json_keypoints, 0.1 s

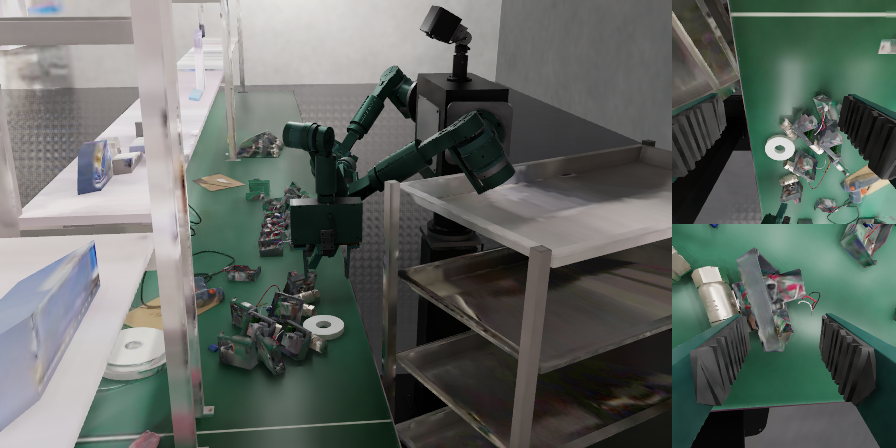R 361 -30 121, 34 -26 -90, 20 -92 34, 47. L 358 464 299, 0 -1 -100, 100 -1 0, 80. Camera 473 1775 891, -10 -93 -34, -99 10 0
{"right": {"points": [320.8, 1.2, 229.4, 354.7, 0.4, 109.6, 367.9, -60.8, 132.1]}, "left": {"points": [358.6, 465.6, 419.1, 408.3, 464.0, 299.0, 308.3, 464.9, 299.2]}}

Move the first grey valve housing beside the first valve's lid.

{"right": {"points": [300.0, 13.0, 229.8, 332.5, 13.2, 109.6, 356.8, -44.0, 134.7]}, "left": {"points": [358.3, 465.6, 419.1, 408.3, 464.0, 299.1, 308.3, 465.0, 299.1]}}
